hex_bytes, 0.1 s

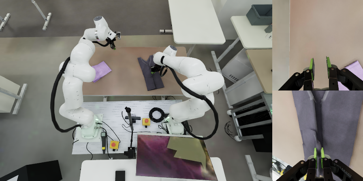R 167 1095 684, -36 93 -9, 90 37 21, 11. L -223 1002 923, 21 98 5, 20 1 -98, 31. Camera 1150, 0 91 41, 100 0 0

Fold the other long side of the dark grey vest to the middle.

800800800800800800FFF800800800800800800A55
